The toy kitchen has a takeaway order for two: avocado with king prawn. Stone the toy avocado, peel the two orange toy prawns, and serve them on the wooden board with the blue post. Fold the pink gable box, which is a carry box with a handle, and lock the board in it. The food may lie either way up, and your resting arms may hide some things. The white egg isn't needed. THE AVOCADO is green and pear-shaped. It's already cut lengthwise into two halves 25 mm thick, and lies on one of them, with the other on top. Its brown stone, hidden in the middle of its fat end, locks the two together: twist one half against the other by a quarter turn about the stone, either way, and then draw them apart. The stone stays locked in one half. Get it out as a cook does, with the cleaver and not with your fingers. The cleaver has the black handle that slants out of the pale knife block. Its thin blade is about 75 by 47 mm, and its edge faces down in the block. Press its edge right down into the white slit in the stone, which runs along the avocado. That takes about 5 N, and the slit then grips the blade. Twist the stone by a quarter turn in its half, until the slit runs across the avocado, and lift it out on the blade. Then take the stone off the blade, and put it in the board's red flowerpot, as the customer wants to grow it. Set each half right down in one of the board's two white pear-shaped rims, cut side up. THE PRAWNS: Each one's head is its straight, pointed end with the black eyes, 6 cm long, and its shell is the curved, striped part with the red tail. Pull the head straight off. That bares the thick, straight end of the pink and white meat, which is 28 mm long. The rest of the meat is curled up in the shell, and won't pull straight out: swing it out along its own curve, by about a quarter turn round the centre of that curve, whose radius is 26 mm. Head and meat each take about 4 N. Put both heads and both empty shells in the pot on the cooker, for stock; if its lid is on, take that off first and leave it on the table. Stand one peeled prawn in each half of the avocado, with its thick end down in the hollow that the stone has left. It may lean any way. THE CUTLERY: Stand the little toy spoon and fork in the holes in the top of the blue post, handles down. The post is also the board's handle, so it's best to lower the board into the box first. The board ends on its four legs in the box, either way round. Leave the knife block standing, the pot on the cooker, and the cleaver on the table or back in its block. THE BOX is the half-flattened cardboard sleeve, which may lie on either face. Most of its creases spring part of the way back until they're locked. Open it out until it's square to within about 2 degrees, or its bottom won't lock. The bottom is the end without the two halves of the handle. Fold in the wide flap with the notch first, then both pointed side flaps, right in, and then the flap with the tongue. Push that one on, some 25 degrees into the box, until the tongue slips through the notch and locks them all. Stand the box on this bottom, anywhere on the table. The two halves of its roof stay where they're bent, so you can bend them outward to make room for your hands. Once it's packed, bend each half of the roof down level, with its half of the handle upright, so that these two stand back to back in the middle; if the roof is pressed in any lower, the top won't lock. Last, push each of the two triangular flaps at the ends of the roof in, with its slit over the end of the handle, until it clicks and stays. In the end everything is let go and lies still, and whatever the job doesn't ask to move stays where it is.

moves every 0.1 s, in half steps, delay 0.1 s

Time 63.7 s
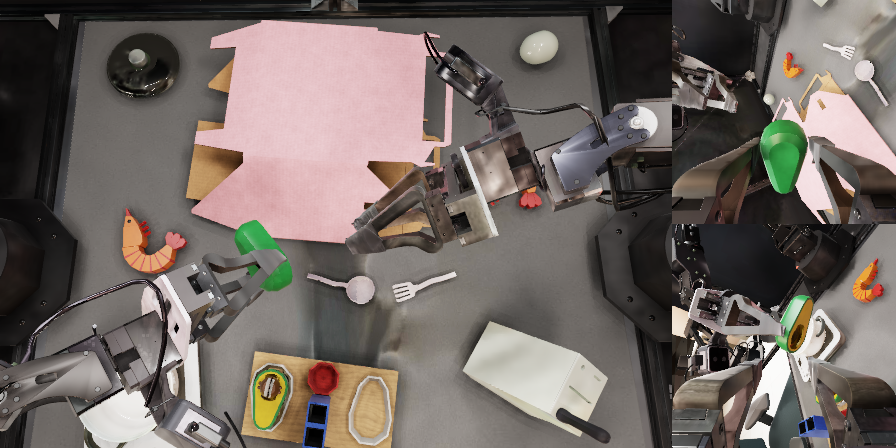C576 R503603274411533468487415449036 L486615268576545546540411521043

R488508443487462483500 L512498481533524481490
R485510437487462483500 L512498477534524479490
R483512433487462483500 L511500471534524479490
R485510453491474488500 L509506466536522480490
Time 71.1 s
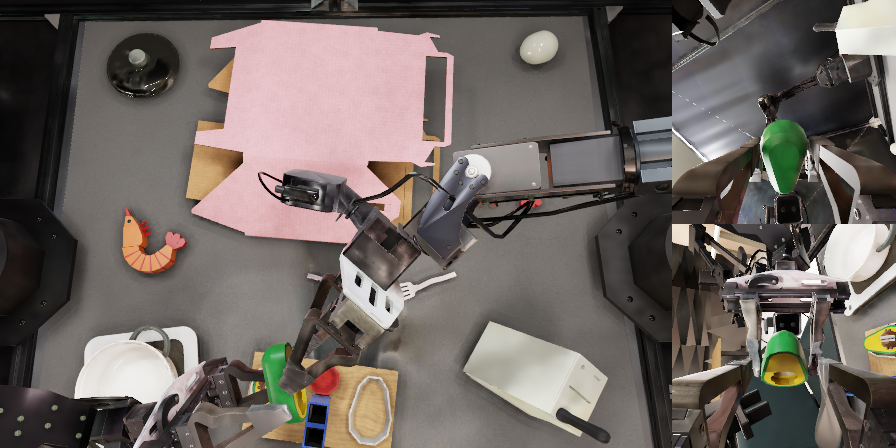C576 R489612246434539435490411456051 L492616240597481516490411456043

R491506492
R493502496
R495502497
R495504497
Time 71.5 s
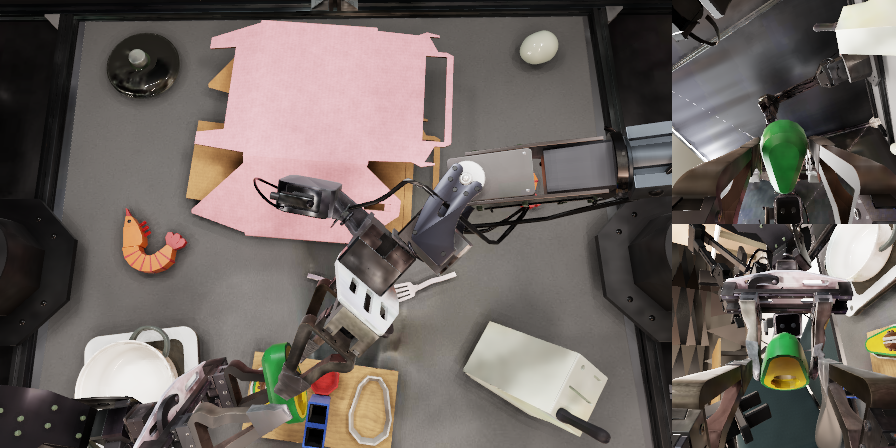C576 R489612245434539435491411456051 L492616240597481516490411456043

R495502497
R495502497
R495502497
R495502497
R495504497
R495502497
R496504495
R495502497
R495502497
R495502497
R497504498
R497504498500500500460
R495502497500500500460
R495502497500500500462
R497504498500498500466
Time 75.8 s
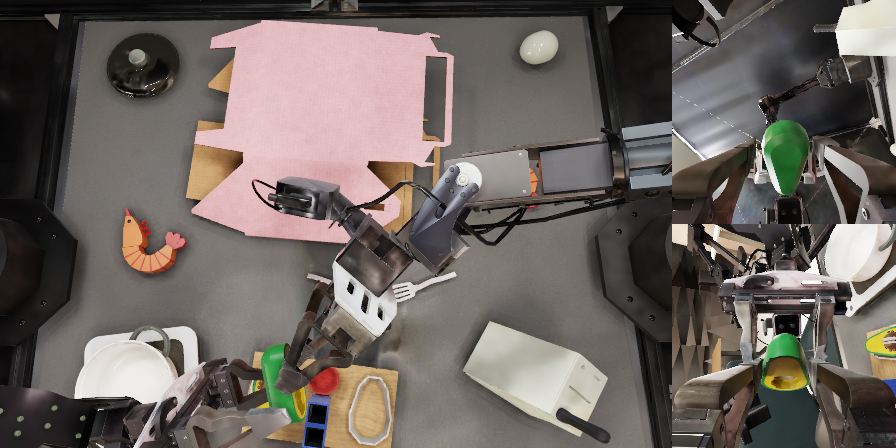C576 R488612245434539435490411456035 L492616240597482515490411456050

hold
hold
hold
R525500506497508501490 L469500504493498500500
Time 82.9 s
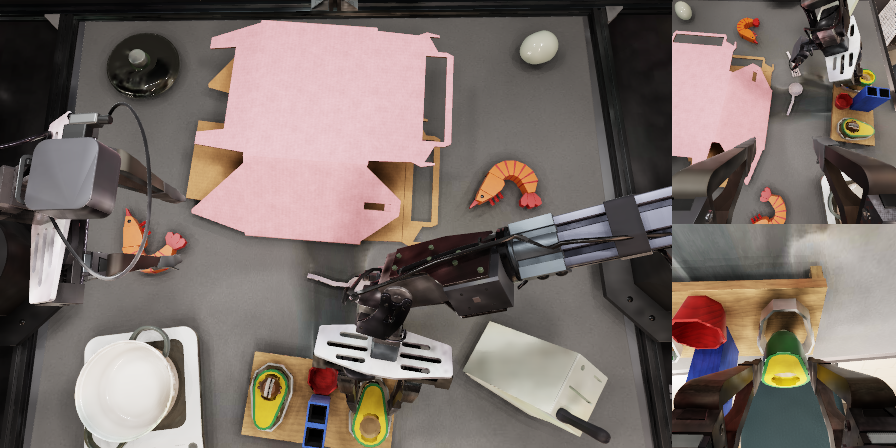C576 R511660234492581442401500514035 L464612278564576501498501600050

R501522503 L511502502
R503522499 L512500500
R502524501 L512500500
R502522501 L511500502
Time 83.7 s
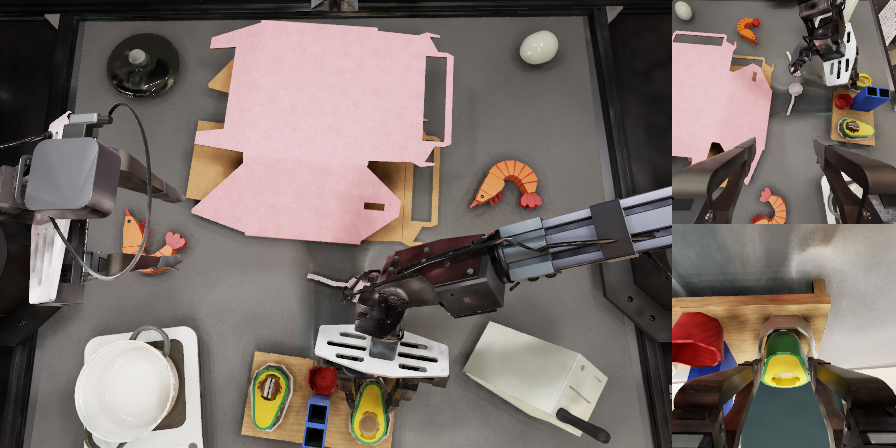C576 R510663234492581442401501514035 L464612278564576501498501600050

R502506501 L512500500
R503508499 L511500502
R503506499 L512500500
R501504498 L512500500
R500504500 L512500500
L512500500
R503504499 L512500500
L510502499
L512500500
L510502499
L512500500
L512502500
L511500502
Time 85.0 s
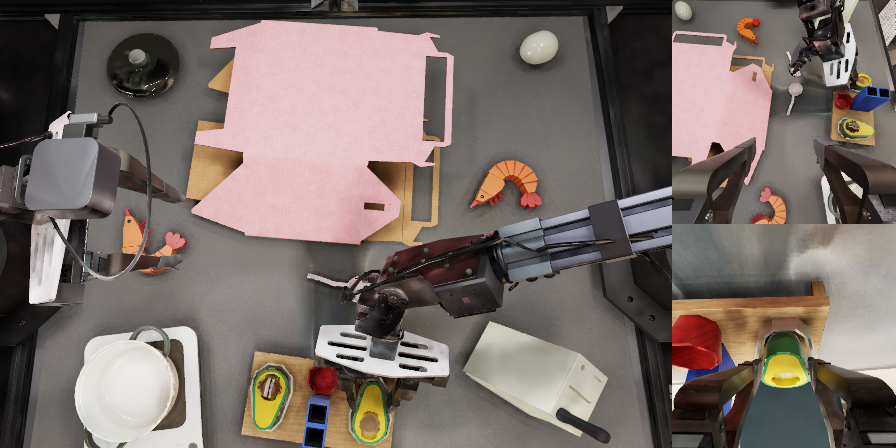C576 R511664234493581441401501514035 L464612278565576501498501600050

L512500500
L512500500
R502502501500500500514 L512500500
R499502502500500500509 L512500500
R500502500500500500507 L511500502
L509500501
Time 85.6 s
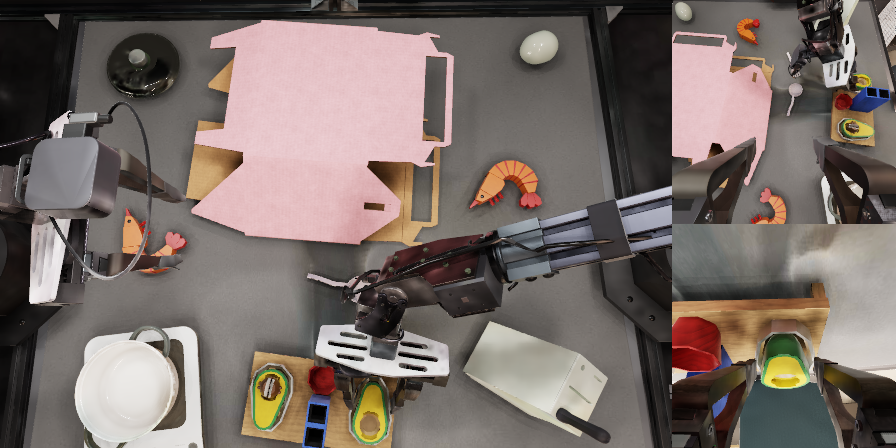C576 R511665234493581441401501514044 L464611278565576501498501600050

L509500501
L508502503
L509502501
L508502503
R495470497 L509500501
R492440497500500504500 L507502500
R498416496506498506500 L509502501
R503400495513498506500 L507500500
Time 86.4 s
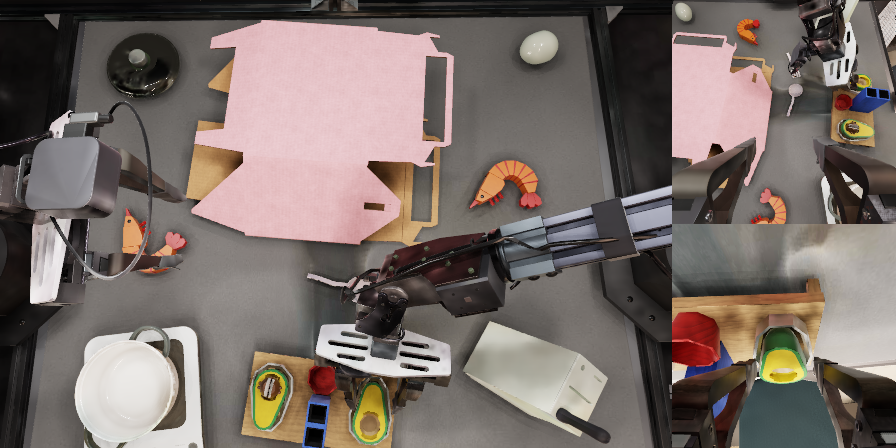C576 R511660234493582443401502514044 L465611278565576501498501600050

R514410492524498503500 L507502500
R522422490534496502500 L507500500
R508434491538494503500 L506502501
R493442493541494502500 L507502500
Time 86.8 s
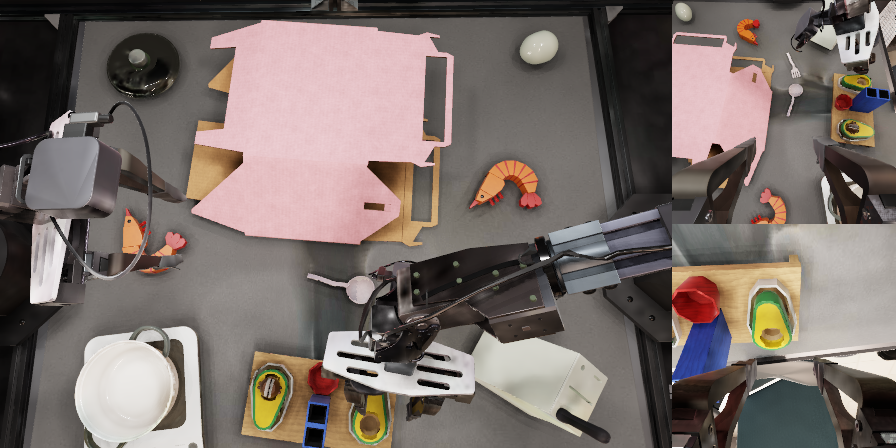C576 R515647234496592461401501513044 L465611278565576501498501600050

R467442496542496500500 L507502500
R448440496542496500500 L507502500
R436452498538498500500 L507500500
R434458499531498500500 L507502500
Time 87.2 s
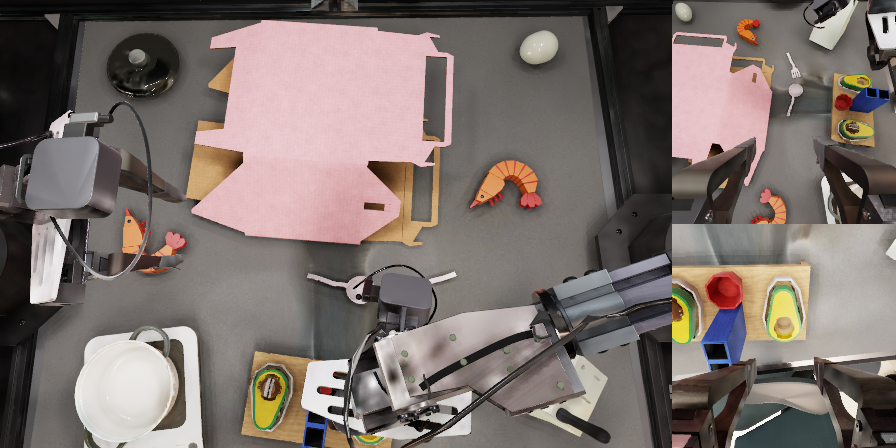C576 R507639234498599483401500512044 L465611278565576501498501600050

R440466498525500501500 L507504500
R452470498520500503500 L507500500
R463486496513500501500 L507500500
R473498495511500502500 L504500500
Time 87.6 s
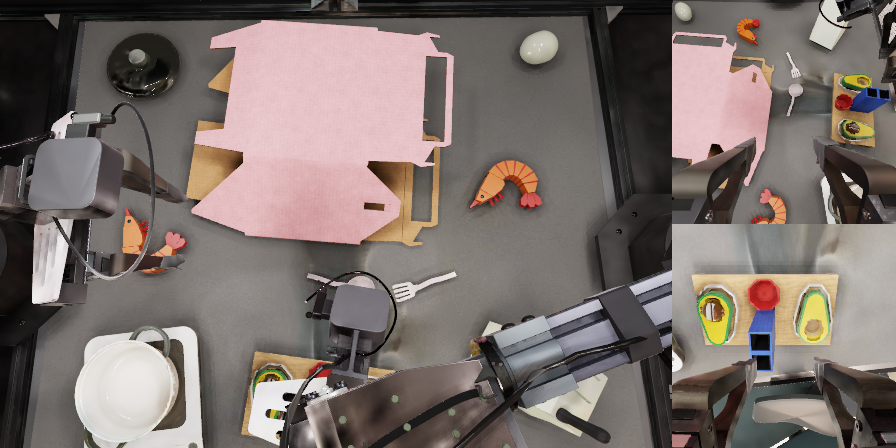C576 R499637234499600493401500511044 L465612278565576501498501600050

R476504497508502503500 L504498500
R480502495507500504500 L506500501
R483500494505500503500 L504502500
R484500495505500503500 L506500501
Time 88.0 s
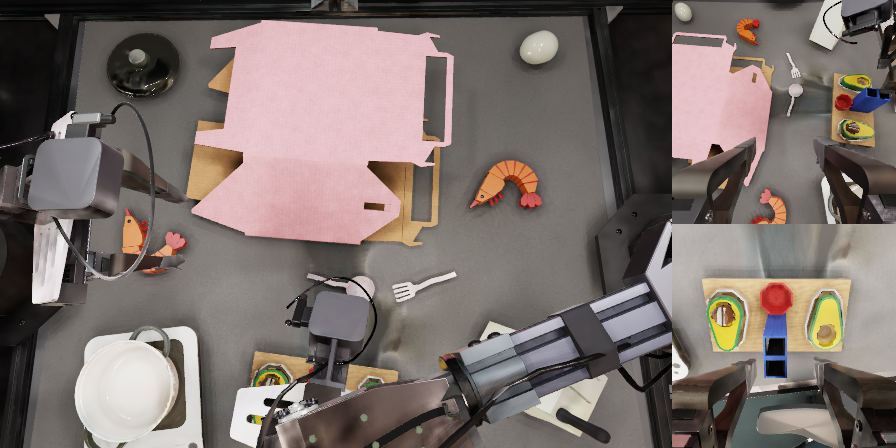C576 R496640234500600497401501511044 L465612278565576501498501600050

R485498493504500505500 L504500500
R484498495506500506500 L504502500
R488496493504502505500 L504500500
R493490493 L504500500
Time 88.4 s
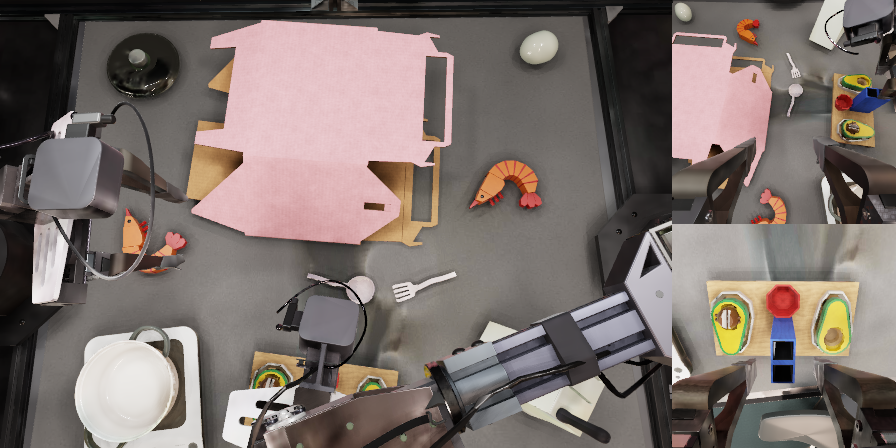C576 R494642234500600499401500511044 L465612278565576501498501600050

R493486496 L504500500
R496486495 L504502500
R496486495 L506500501
R496486495 L506502499
R496486495 L504502500
R496484495 L506500501
R496486495 L504500500
R495486497 L504502500
R496486495 L506500501
R496486495 L504502500
R496484495 L504502500
R496486495 L504500500
R497486493 L504502500
R496484495 L504502500
R498486496 L504502500
R496486495 L504500500
R496486495 L506500501
R496486495 L504502500
R496486495 L504500500
R496486495 L504502500
R496486495 L506502499
R496488495 L506500501
R496486495 L504502500
R496486495 L504502500
R498500496 L504502500
R500514496502500504500 L504500500
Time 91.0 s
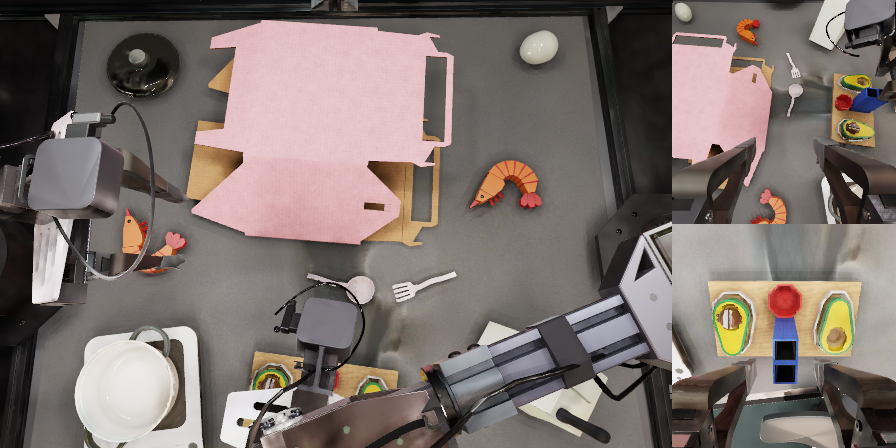C576 R494642234500600499401500511044 L465612278565576501498500600051

R502526497
R502530497
R500518496
R502514497
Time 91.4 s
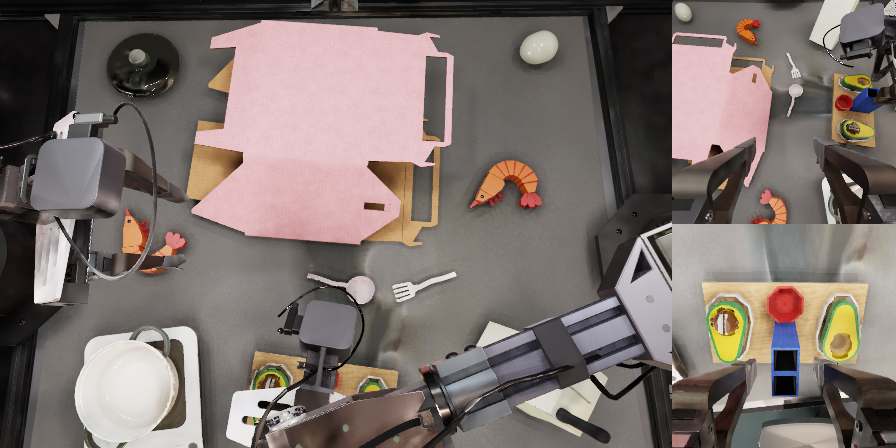C576 R494648234500600500401500511044 L465612278565576501498500600051

R500514496
R501514498
R500508496
R500508496
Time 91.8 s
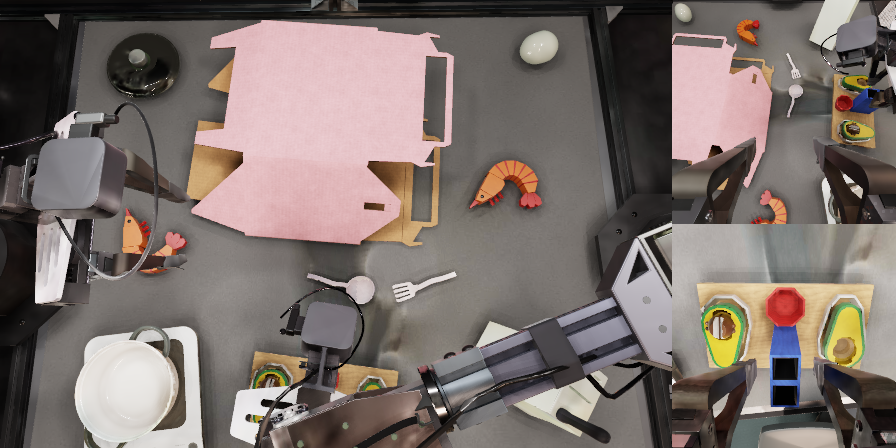C576 R494651234499600500401500511044 L465612278565576501498500600051

R500508496
R500512496
R501512498
R502504497
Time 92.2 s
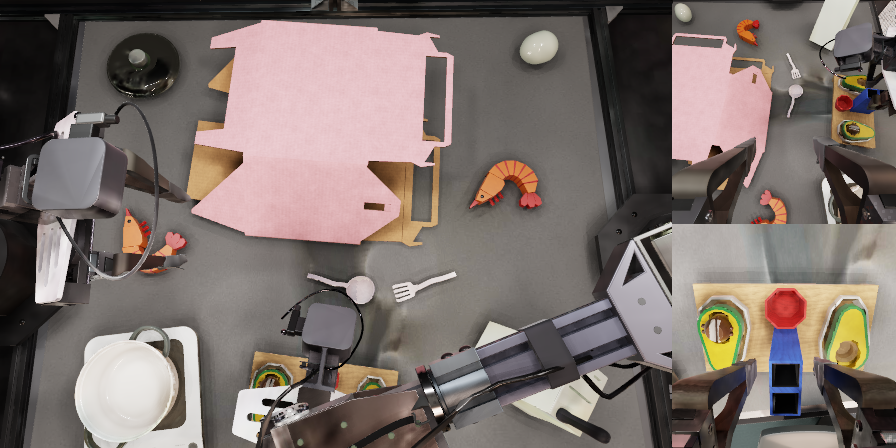C576 R494653234499600500401500511044 L465612278565576501498500600051

hold
R499496497
R499494497
R499494497
R499494497
R500494496
R499496497
R499494497
R500492496
R499492497
R499494497
R499492497
R499492497
R499492497502500501460
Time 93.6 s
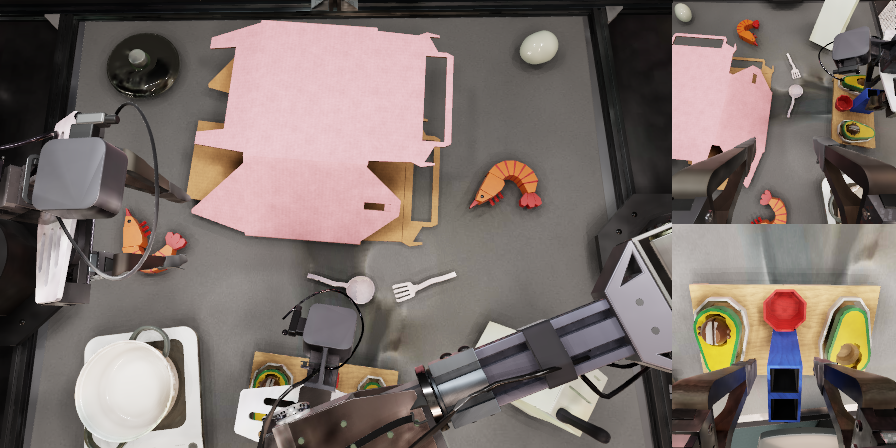C576 R495654234500600500401500511037 L465612278565576501498500600051

R499492497502500501460
R498492496501500503470
R498490496501500503477
R498490496501500503477
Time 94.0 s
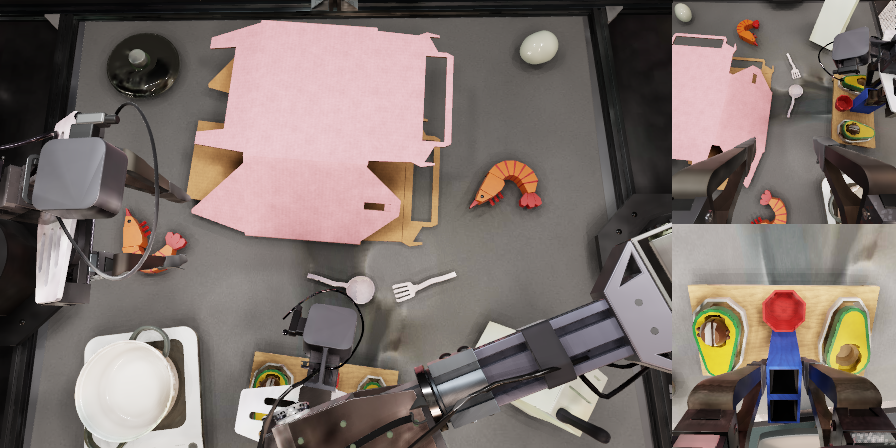C576 R495654234500600500401500511024 L465612278565576501498500600051

R498492496501500503477
R498490496
R498492496
R499492494
R499492494
R495458497500500504490
R489424498497500508490
R495424520497500508490
R500436542499500506490
R503448563499502506490
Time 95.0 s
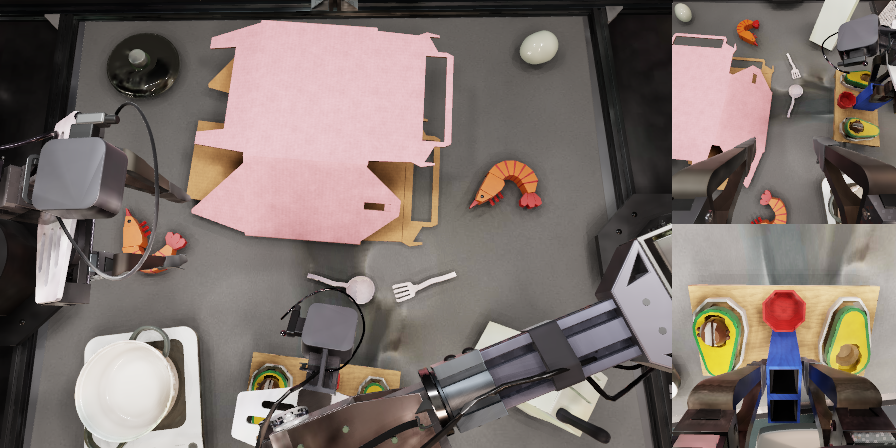C576 R496648236500600500400500509024 L465612278565576501498500600051

R505462579
R502468558500472504490
R500470531500440504490
R500474507500420504490
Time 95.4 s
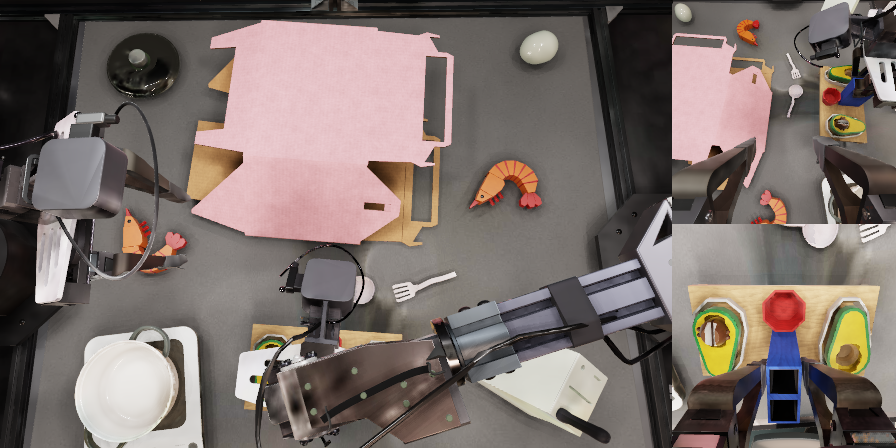C576 R496646245500600501401501486024 L465612278565576501498500600051

R500472500499418506490
R499472502499418506490
R499472502500416504490
R497470501499416506490
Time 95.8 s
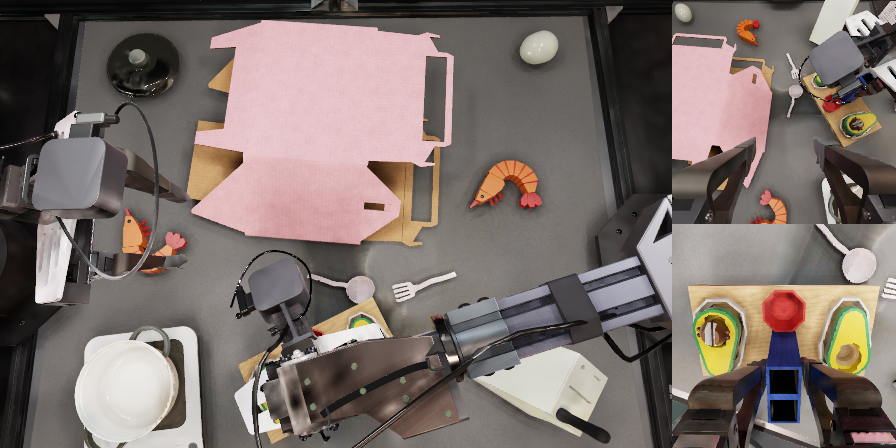C576 R496647244501600501419501442024 L465612278565576501498500600051

R497472501499418506490
R497474498499418506490
R498472499499416506490
R497472498499416506490
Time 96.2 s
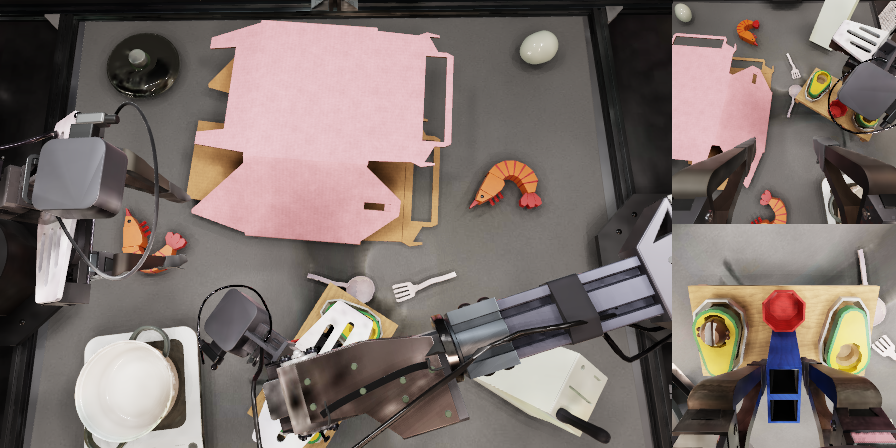C576 R497647244501600501467501406024 L465612278565576501498500600051

R497474498500416504490
R497472498497418505490
R495472497497418505490
R492472497499418506490
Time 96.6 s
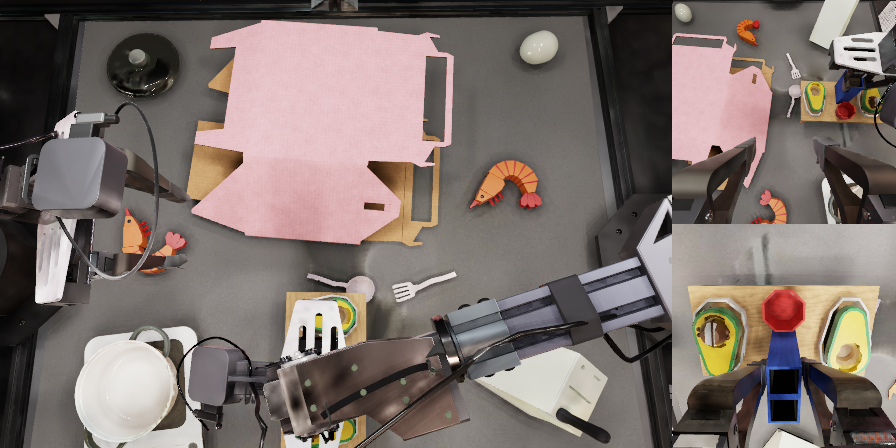C576 R497647244502600502514501401024 L465612278565576501498500600051

R494472499499416506490
R493474496497416505490
R494472494496416507490
R493472496496418507490
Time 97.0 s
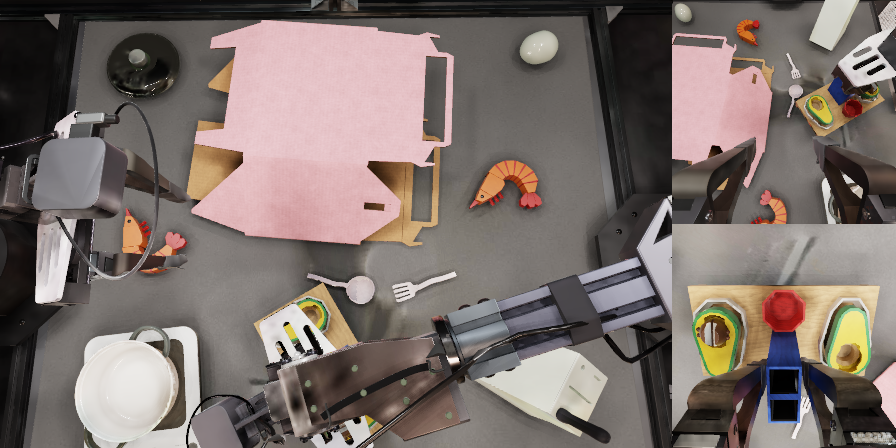C576 R498647244502600502569500427024 L465612278565576501498500600051

R494472494496418507490
R494472494499418506490
R496472495497418505490
R498472496497416505490
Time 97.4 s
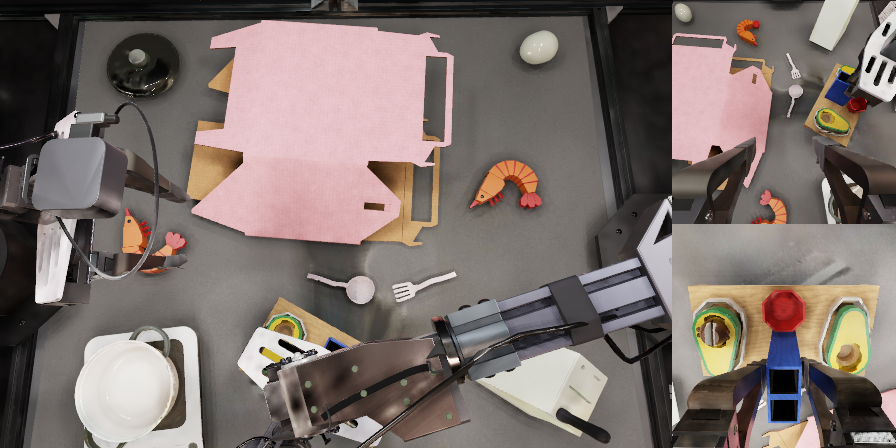C576 R498647245501600503594500466024 L465612278565576501498500600051

R496474495497416505490
R487488494495448504490
R480500490495480504490
R477506491495496504490
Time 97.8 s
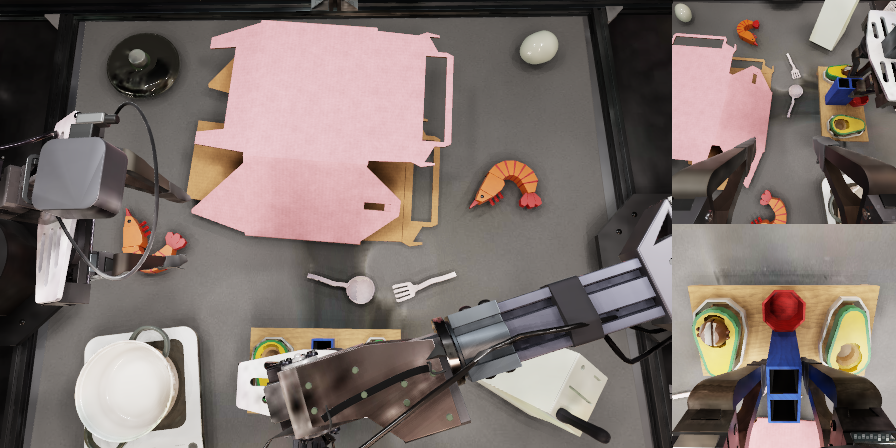C576 R497647244500600502600499502024 L465612278565576501498500600051

R484514492
R490514494494500501490
R495510497
R497510498
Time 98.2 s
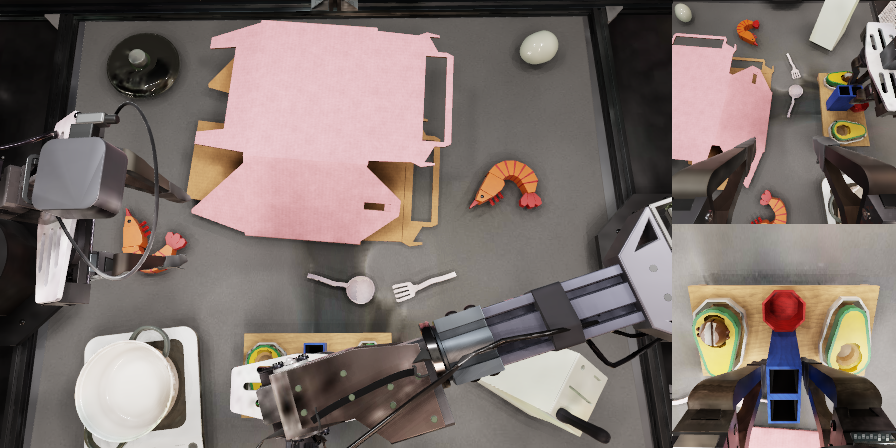C576 R495650243500600501600500502024 L465612278565576501498500600051

R497510501
R500512500
R501512503
R501514503
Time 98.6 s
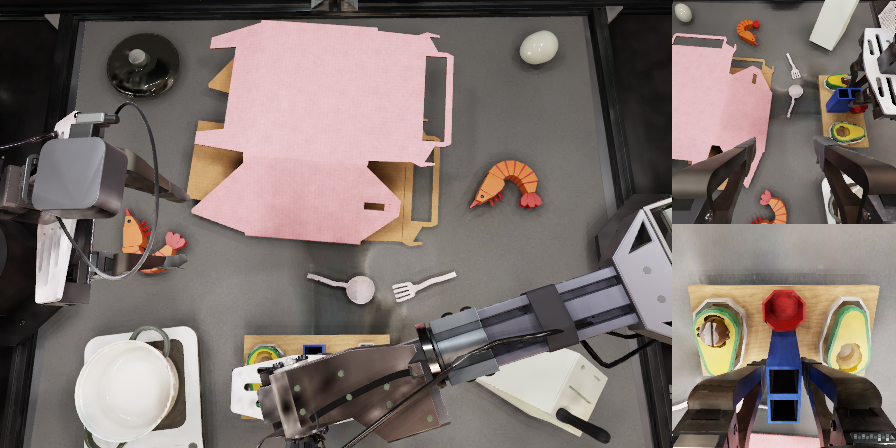C576 R495653243500600501600500503024 L465612278565576501498500600051

R499510502
R501506503
hold
hold
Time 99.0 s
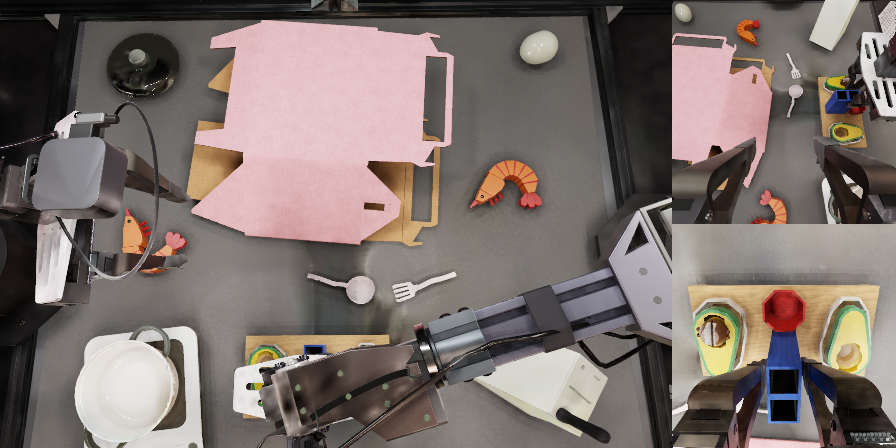C576 R495654243500600501600500503024 L465612278565576501498500600051

hold
R499496502
R499496502
hold
R500498500500500500517
R500496500500500500517
R499498502498500499514
hold
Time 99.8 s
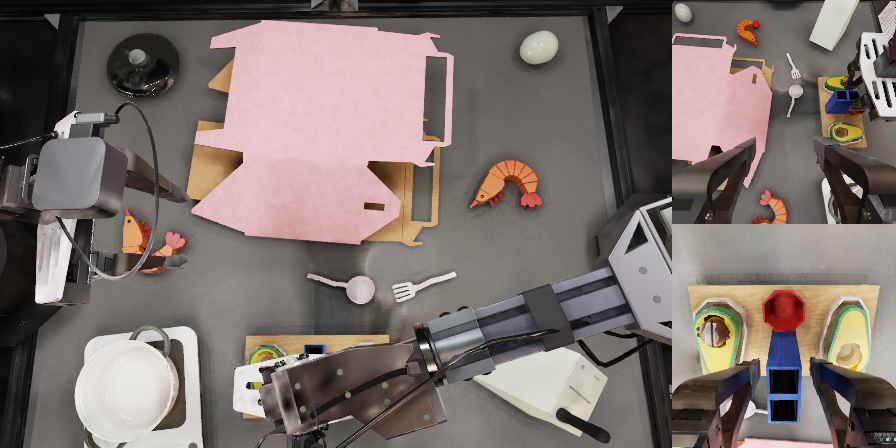C576 R495654243500600501600500503039 L465612278565576501498500600051

hold
R497496501
R497496501
hold
R496496502
R496458510498500503500
R501420517497498505500
R528416512490486501500
